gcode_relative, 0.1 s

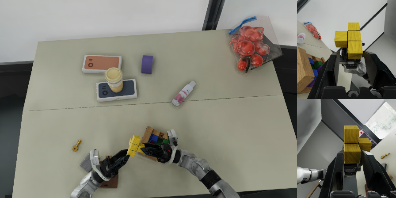R 278 31 182, 15 92 36, 67 17 -72, 24. L 257 93 171, 56 -75 34, -67 -18 72, 36. Camera 48 -8 1058, 43 3 -90, 3 -100 -2

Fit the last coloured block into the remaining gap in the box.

T1 G91 G1 X0.0 Y0.0 Z0.0 A0.0 B0.0 C0.0 S8.9
T2 G91 G1 X1.7 Y-1.8 Z1.5
